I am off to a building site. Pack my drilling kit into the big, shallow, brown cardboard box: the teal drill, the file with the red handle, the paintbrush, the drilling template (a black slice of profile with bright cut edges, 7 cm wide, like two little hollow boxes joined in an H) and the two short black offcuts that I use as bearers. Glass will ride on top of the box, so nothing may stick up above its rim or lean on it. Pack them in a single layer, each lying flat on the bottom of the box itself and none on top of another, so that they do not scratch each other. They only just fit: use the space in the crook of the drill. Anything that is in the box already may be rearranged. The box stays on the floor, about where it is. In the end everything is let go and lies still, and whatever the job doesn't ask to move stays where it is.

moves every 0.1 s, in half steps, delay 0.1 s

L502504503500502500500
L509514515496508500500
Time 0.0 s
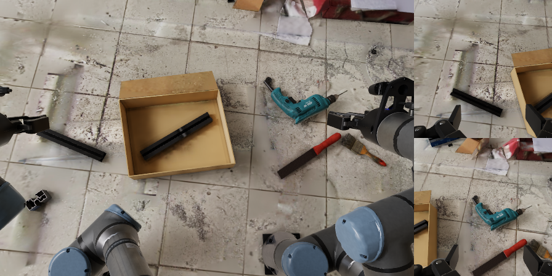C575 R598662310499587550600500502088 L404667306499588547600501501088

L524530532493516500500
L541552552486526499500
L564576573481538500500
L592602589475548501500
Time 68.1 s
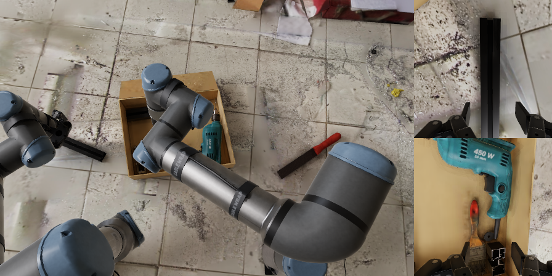C575 R483735309503596471513471405060 L388746313500600500462500408065

R635504572508488509500
R676506584510486513500
R714508589513482513500
R748510587514480515500
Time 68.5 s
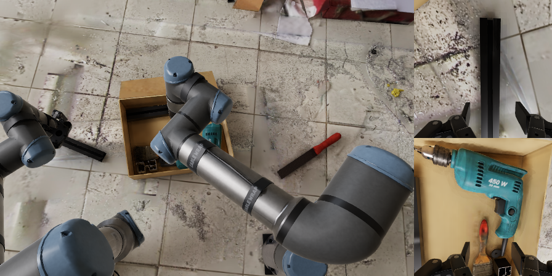C575 R500735318500597475519475405060 L388746313500600500462500408065

R700510565512484512500
R719512556513482511500
R740514543515480509500
R776516530518478510500
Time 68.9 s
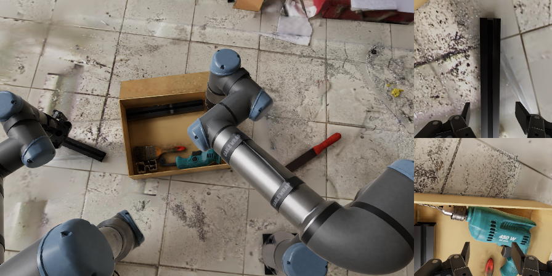C575 R527736327496598480527482405060 L388746313500600500462500408065

R724514517516482507500
R739516499517480504500
R746520481517480504500
R767524461517476501500
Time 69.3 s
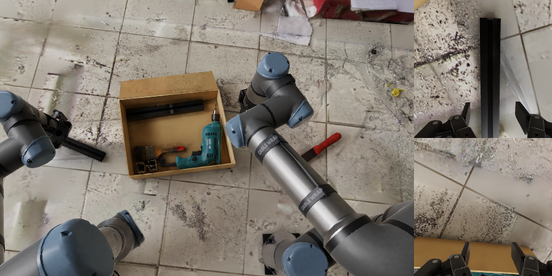C575 R556738329495599487536490407060 L388746313500600500462500408065

R712520464514482501500
R714522447513480499500
R707524432514482496500
R710526418514480496500
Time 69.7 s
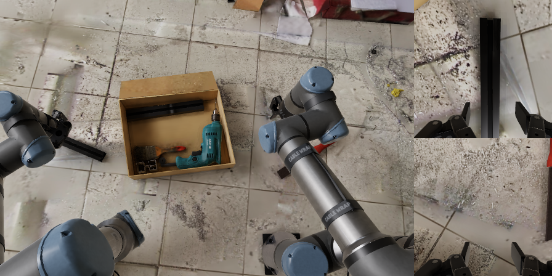C575 R584741324495600493544496410060 L388746313500600500462500408065

R705526405513480494500
R686526402510482494500
R658524406509484492500
R624520419507486493500
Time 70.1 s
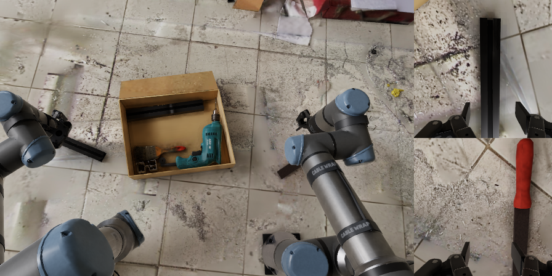C575 R608743313498600498551499414060 L388746313500600500462500408065

R589516438504490495500
R555510459502494496500
R532506476
R515504486
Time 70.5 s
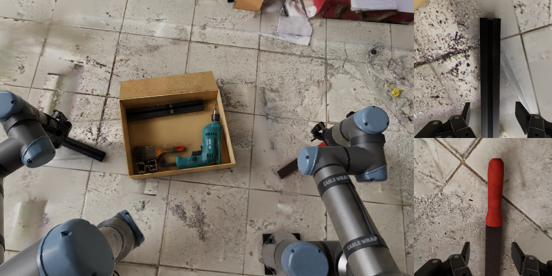C575 R618745307500600500554500416060 L388746313500600500462500408065

R507502493
R504502495
R502502496
hold
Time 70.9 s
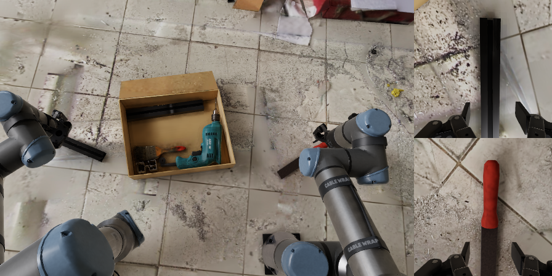C575 R619745306500600500554500416060 L388746313500600500462500408065

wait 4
L500512500
L500524500
L500536500
L500544500
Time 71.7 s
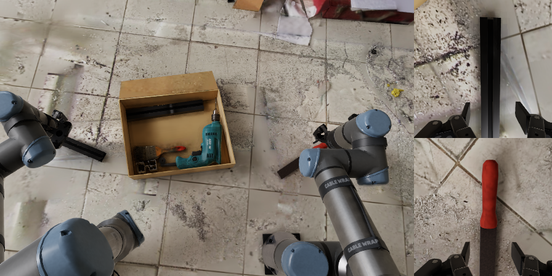C575 R619745306500600500554500416060 L388747313500600500462500408065

L500548500
L498550501
L498550501
L500538500
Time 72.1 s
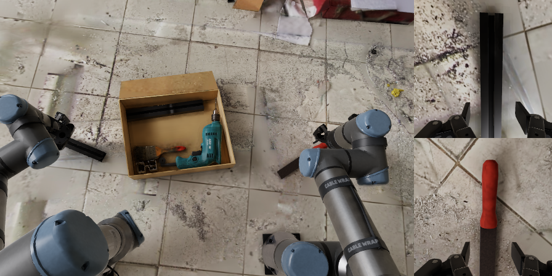C575 R619745306500600500554500416060 L388753313500600500462500408065

L500538500
L500540500
L500542500
L500542500
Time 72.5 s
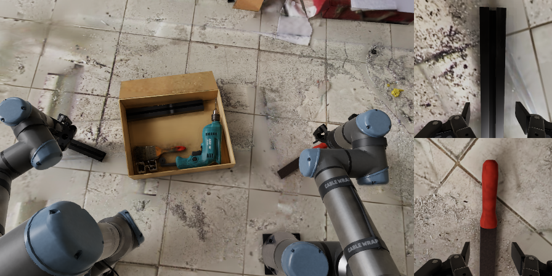C575 R619745306500600500554500416060 L388757313500600500462500408065

L502542499
L502534499
L502530499
L502522499
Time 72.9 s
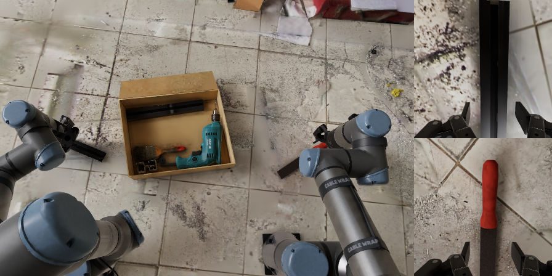C575 R619745306500600500554500416060 L388762313500600500462500408065

L500516500
L500510500500500500460
L500506500500500500460
L502502499500500500460
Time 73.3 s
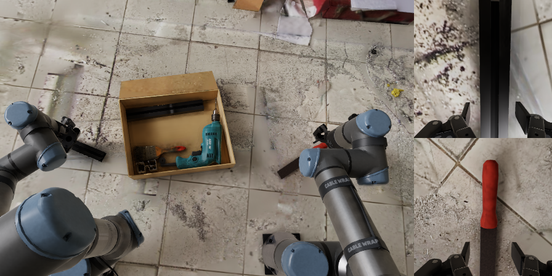C575 R619745306500600500554500416060 L388763313500600500462500408065

hold
L502500499499500498460
L500500500499500498460
L502490499499500498461
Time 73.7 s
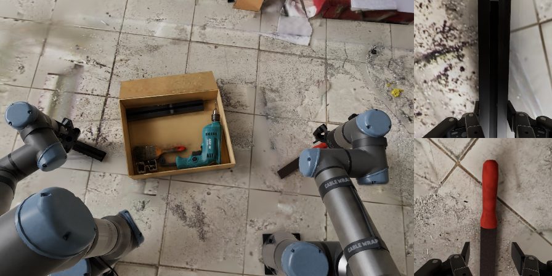C575 R619745306500600500554500416060 L388763313500600500462500408039

L502486499499500498461
L500462500500500500461
L498440501
L518418503501490502490
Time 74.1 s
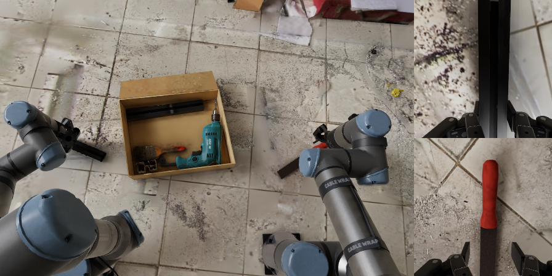C575 R619745306500600500554500416060 L388761313500600499461500408039

L540404504500482500490
L560396506500472500490
L573392504500468500490
L580390505500464500490
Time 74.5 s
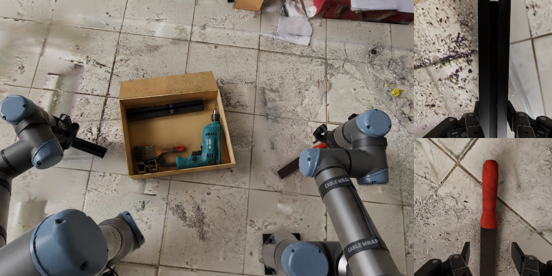C575 R619745306500600500554500416060 L393750314500600499469500405039

L583390505500464500490
L571406505500468500490
L559422504501474502490
L542444503501482502490
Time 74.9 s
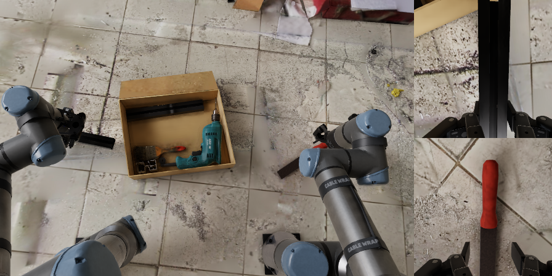C575 R619745306500600500554500416060 L402738314500600499483499401039

L529460501501488502490
L517474501500492500490
L510484501
L504490500
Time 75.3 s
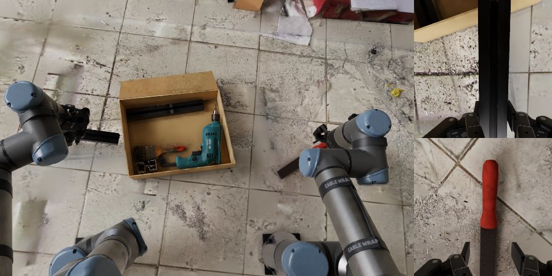C575 R619745306500600500554500416060 L406734314500600499488499401039

L503492501
L501494502
L501496502
hold
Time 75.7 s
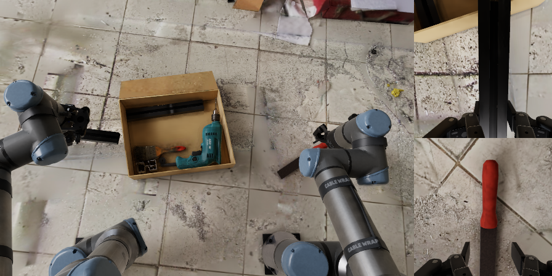C575 R619745306500600500554500416060 L406733314500600499489499401039

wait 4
L509500504
L536502513499498498490
L578502527495496496490
L627504539490492495490
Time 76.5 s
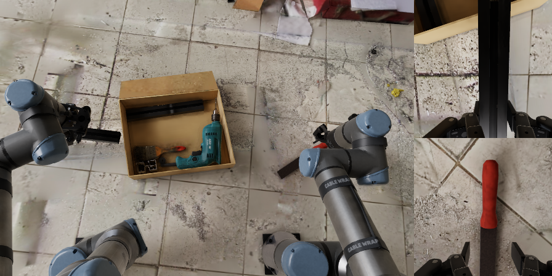C575 R619745306500600500554500416060 L408733315500600499489500401039

L676508547484490493490
L719510544481488495490
L752514533477486497490
L702512519481490500490
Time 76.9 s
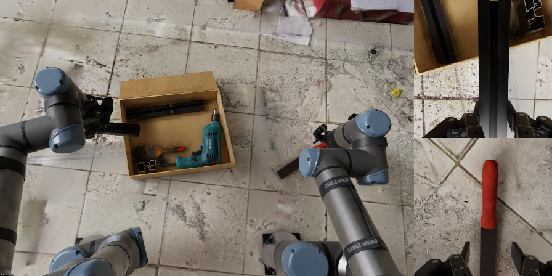C575 R619745306500600500554500416060 L430734321503600493493493400039

L711514504480490503490
L712516490480490505490
L715518479481490507490
L700518471484490508490
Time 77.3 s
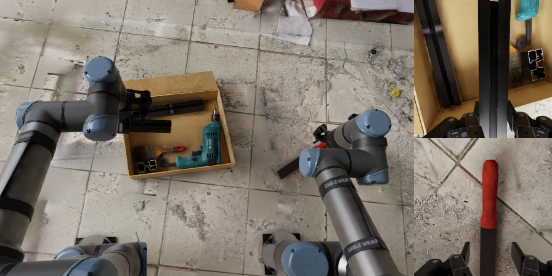C575 R619745306500600500554500416060 L456735322503599485498485401039

L658516471485492507490
L606512477491494505490
L563508485495498503490
L531506490
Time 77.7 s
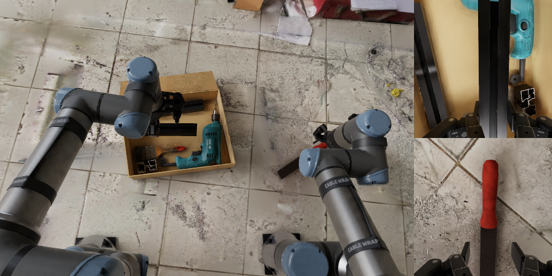C575 R619745306500600500554500416060 L474737319501598480501480402039

L516504495
L505504497
L502504499
hold
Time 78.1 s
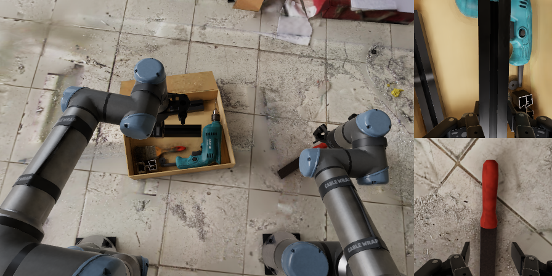C575 R619745306500600500554500416060 L476737318500598480501480402039

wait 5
L498508501
L496516500
L496528500
L497538499
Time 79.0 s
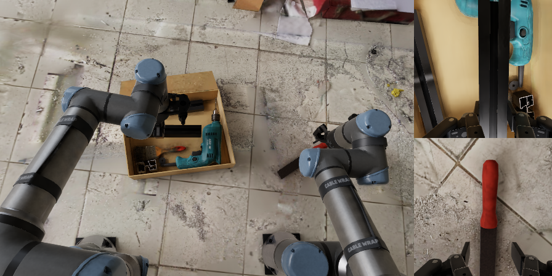C575 R619745306500600500554500416060 L476738318500598480501480402039

L497544499
L498548501
L500550500
L500550500
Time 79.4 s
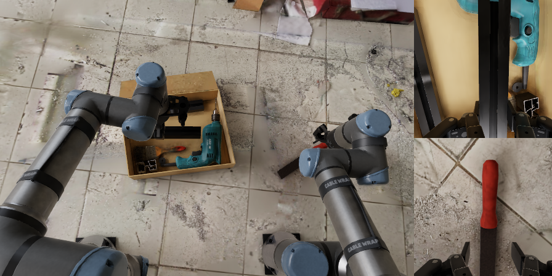C575 R619745306500600500554500416060 L476744318500598480501480402039

L499540498
L499540498
L499540498
L499544498
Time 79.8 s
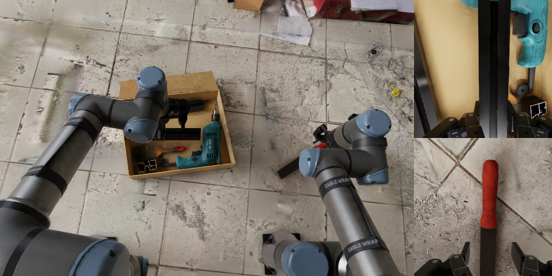C575 R619745306500600500554500416060 L476749318500598480501480402039

L500546500
L500548500
L500550500
L500538500
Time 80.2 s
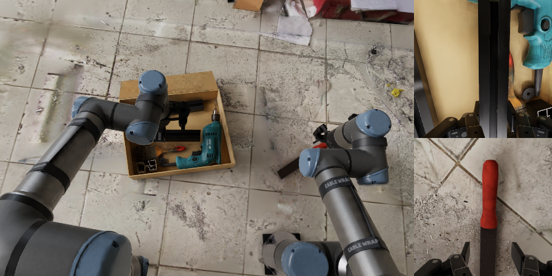C575 R619745306500600500554500416060 L476754318500598480501480402039

L499536498
L499534498
L499530498
L499526498
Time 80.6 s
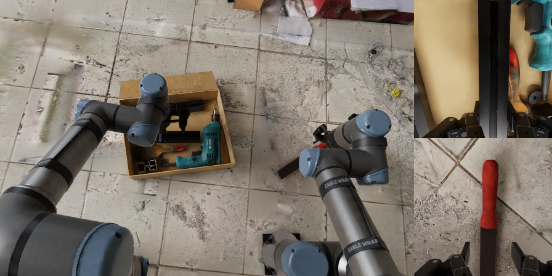C575 R619745306500600500554500416060 L476759318500598480501480402039

L500518500
L500514500
L500508500
L499506498
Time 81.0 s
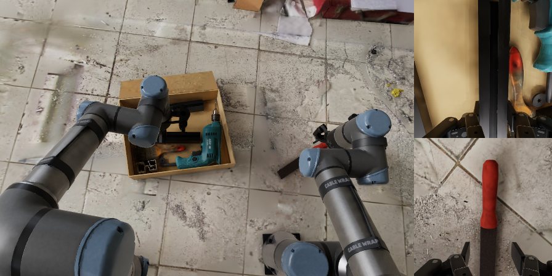C575 R619745306500600500554500416060 L476761318500598480501480402039

L499504498498500501514
L499502498498500501507
L499502498498500501507
L500500500500500500507
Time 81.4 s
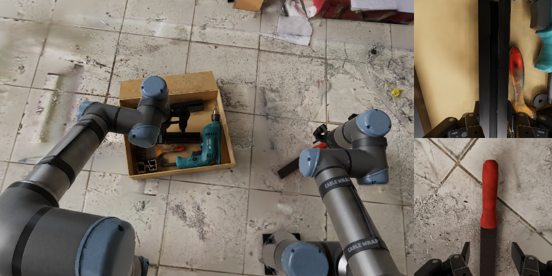C575 R619745306500600500554500416060 L475761318500598479501479402039

L500494500500500500507
L500490500
L500470500
L500450500
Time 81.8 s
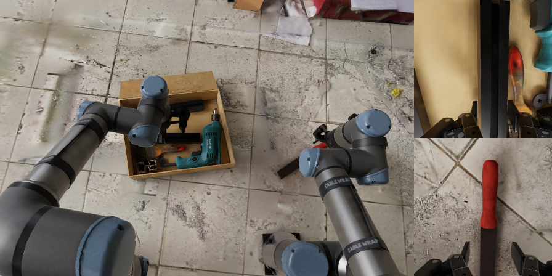C575 R619745306500600500554500416060 L475761318500598479501479402045

L501426502
L501410502
L501398502
L500392500
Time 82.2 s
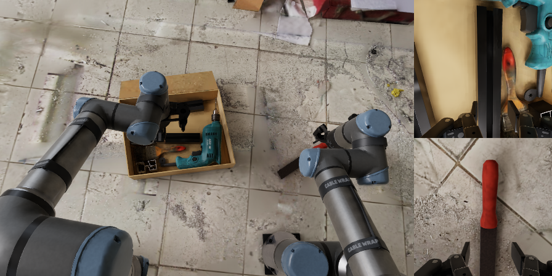C575 R619745306500600500554500416060 L475752318500598479501479402045

L500394500500500500540
L500400500500500500540
L500422500500500500540
L500442500502500499540
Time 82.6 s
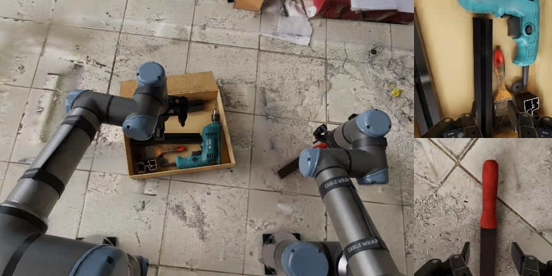C575 R619745306500600500554500416060 L475740318500598479501479402055

L500464500502500499533
L500478500502500499519
L500488500
L500492500
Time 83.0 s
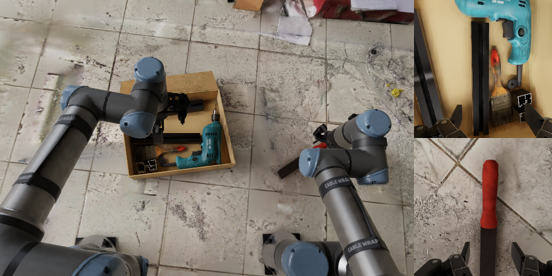C575 R619745306500600500554500416060 L475736318500598479501479402086

L500494500
L500496500
hold
hold
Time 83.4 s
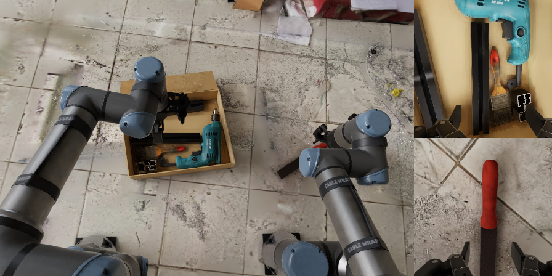C575 R619745306500600500554500416060 L475736318500598479501479402087

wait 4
L487496506
L450484521503500498500
L393464540507500496500
L324440554510500494500
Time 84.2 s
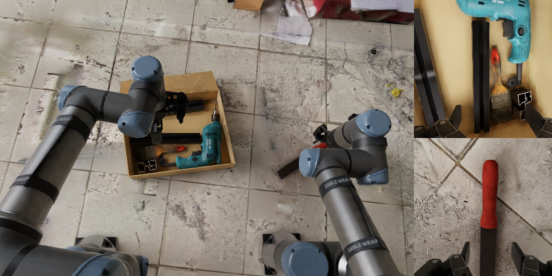C575 R619745306500600500554500416060 L472734320501598480501480402087

L258420557515500493500
L294432542513500494500
L256422530516500495500
L225414507517500497500
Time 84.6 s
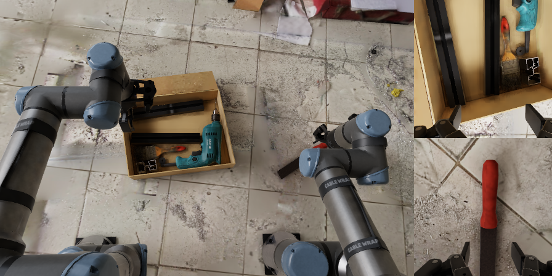C575 R619745306500600500554500416060 L447726327504599486500486401087

L276430499513500499500
L246420475514498501500
L237416450517498504500
L290434453512500504500
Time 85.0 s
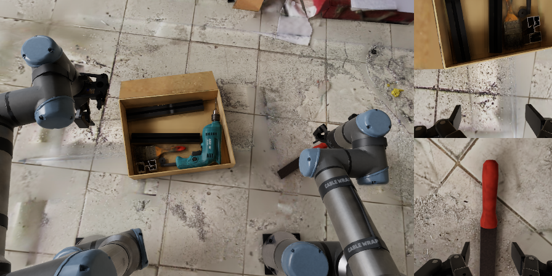C575 R619745306500600500554500416060 L416716326505600493501493400087

L286432434513500506500
L302436422511500507500
L318440417509500506500
L355452425506500506500
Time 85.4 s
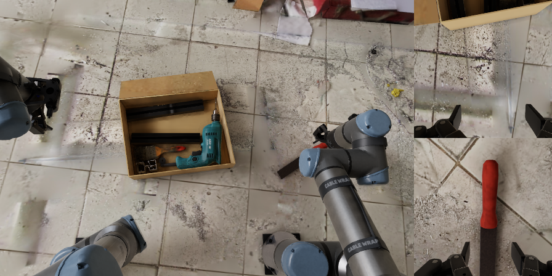C575 R619745306500600500554500416060 L391708319502600498501498400087

L403468445
L443480465
L471490480
L487496489
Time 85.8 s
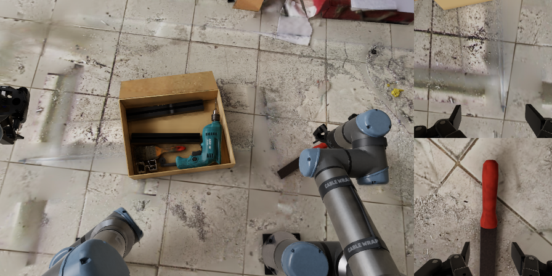C575 R619745306500600500554500416060 L379704312500600500501500400087

L495498496
hold
hold
hold
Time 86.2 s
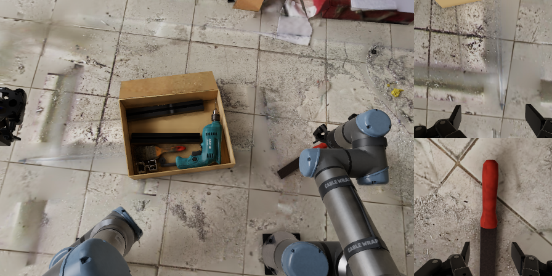C575 R619745306500600500554500416060 L378704312500600500501500400087

hold
R499512498
R497524499
R496536498
R495544496
R494546494
R494546494
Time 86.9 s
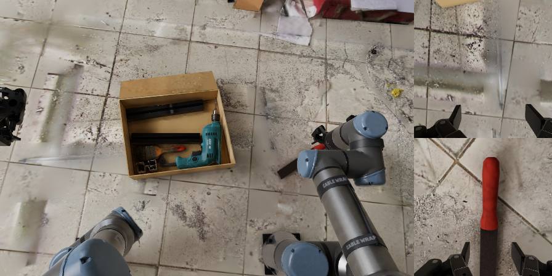C575 R619750305500600500554500416060 L379703312500600500501500400087

R495546496
R498548497
R499548498
R499550498
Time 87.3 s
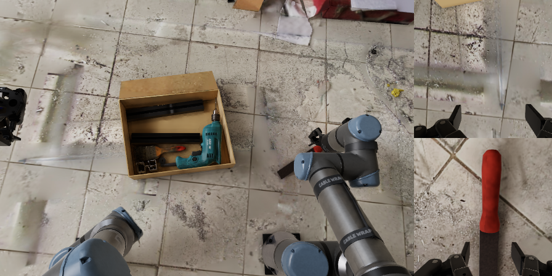C575 R619755305500600500554500416060 L379704312500600500501500400087

R500548500
R500546500
R500542500
R500536500
